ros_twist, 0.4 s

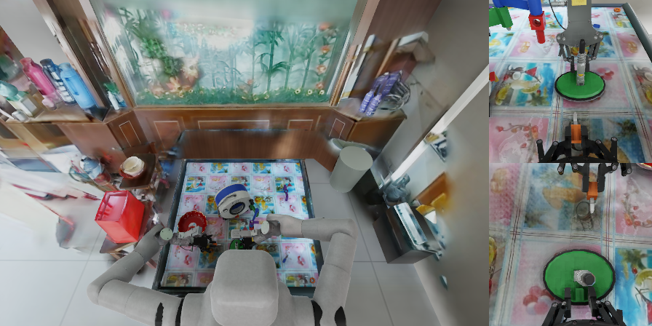R 337 24 38, -5 54 -84, 99 10 1, 23. L 342 177 55, 6 -87 -50, -100 -7 0, 12. Camera -72 14 1237, 64 0 -77, 2 -100 1

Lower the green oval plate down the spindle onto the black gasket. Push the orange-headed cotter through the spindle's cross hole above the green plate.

right_twist: {linear: {x: 0.001, y: -0.007, z: 0.000}, angular: {x: 0.65, y: 0.05, z: 0.00}}
right_gripper: {position: 0.023}
left_twist: {linear: {x: 0.000, y: 0.000, z: 0.000}, angular: {x: 0.00, y: 0.00, z: 0.00}}
left_gripper: {position: 0.000}
